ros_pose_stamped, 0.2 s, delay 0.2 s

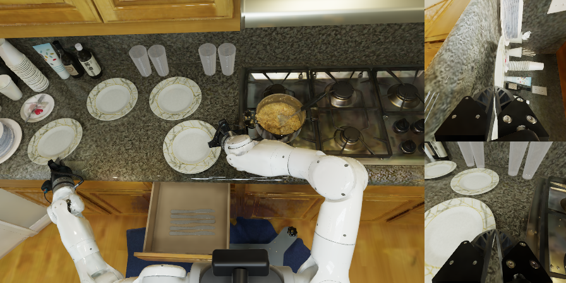R 586 57 94, 65 27 -70, 38 -92 0, 0. L 507 747 63, 79 49 -36, 30 19 93, 3. Camera 0 6 1144, 46 7 -88, 0 -100 -8
right_pose: {position: {x: 0.5861, y: 0.0574, z: 0.0937}, orientation: {x: -0.905, y: -0.180, z: -0.377, w: 0.076}}
right_gripper: {position: 0.0000}
left_pose: {position: {x: 0.5066, y: 0.7467, z: 0.0626}, orientation: {x: 0.398, y: 0.721, z: 0.495, w: 0.276}}
left_gripper: {position: 0.0030}

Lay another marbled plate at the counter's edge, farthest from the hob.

right_pose: {position: {x: 0.5861, y: 0.0574, z: 0.0935}, orientation: {x: -0.905, y: -0.180, z: -0.377, w: 0.076}}
left_pose: {position: {x: 0.5073, y: 0.7491, z: 0.0528}, orientation: {x: 0.397, y: 0.720, z: 0.499, w: 0.273}}
left_gripper: {position: 0.0000}
